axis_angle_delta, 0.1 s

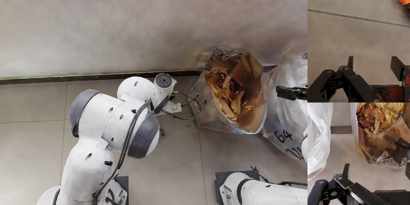R 352 -362 582, 47 -1 -88, 1 100 -1, 87. L 459 26 81, 0 0 -100, -16 99 0, 62. Camera 172 82 1163, 25 -1 -97, -4 -100 0

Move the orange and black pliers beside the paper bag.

left position: -3.2 1.4 0.4; rotation: 0.01 0.01 1.00 6.0; gripper: 6.8
